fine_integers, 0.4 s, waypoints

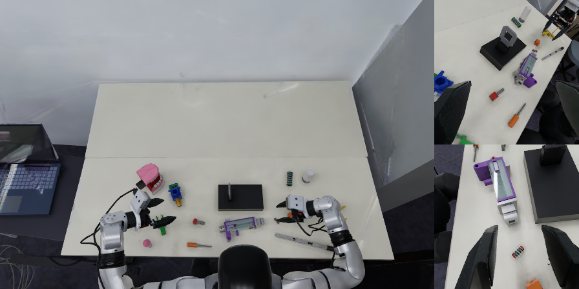R 245 -152 106, 2 80 -60, 99 -9 -9, 42. L 238 222 209, 35 -83 -43, -74 -53 41, 82. Camera -9 57 1138, 45 0 -89, -2 -100 -1
24466,-15200,10590,-17582,-15422,-7900,4162,23762,22169,20874,20245,-7277,9201,8160

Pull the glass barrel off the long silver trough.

23474,-9654,2171,-16010,-18687,-6614,4128,23751,22164,20861,20232,-7296,9176,8160
